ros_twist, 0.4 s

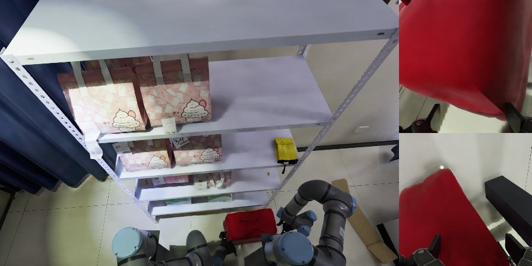R 210 -508 301, -19 57 -80, -92 19 35, 88. L 163 -141 262, 64 -34 -69, -76 -45 -48, 88. Camera -114 -5 2126, 55 5 -83, 3 -100 -4

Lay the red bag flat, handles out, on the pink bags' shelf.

right_twist: {linear: {x: 0.003, y: 0.009, z: -0.001}, angular: {x: 0.00, y: 0.00, z: 0.00}}
right_gripper: {position: 0.088}
left_twist: {linear: {x: 0.004, y: -0.005, z: 0.000}, angular: {x: 0.00, y: 0.00, z: 0.00}}
left_gripper: {position: 0.088}
